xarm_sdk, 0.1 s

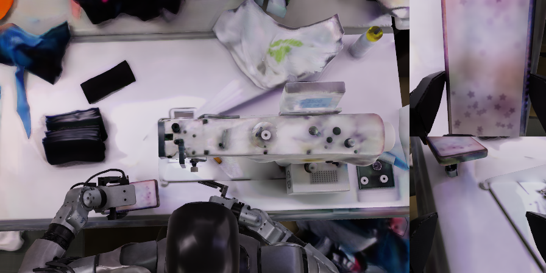R 121 29 46, 31 88 -36, 94 -33 0, 81. L 124 223 48, 2 -40 -92, -99 -11 2, 75. Camera 125 8 1104, 15 0 -99, 0 -100 0
right.set_servo_cartesian([121.1, 29.3, 46.2, -179.3, -68.9, 70.1])
right.set_gripper_position(842)
left.set_servo_cartesian([124.0, 223.3, 47.9, 178.6, -23.3, -83.2])
left.set_gripper_position(780)

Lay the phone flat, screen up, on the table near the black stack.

right.set_servo_cartesian([143.3, -7.7, 52.4, -185.0, -66.7, 62.3])
right.set_gripper_position(807)
left.set_servo_cartesian([124.9, 297.5, 47.2, 179.2, -21.9, -79.5])
left.set_gripper_position(521)
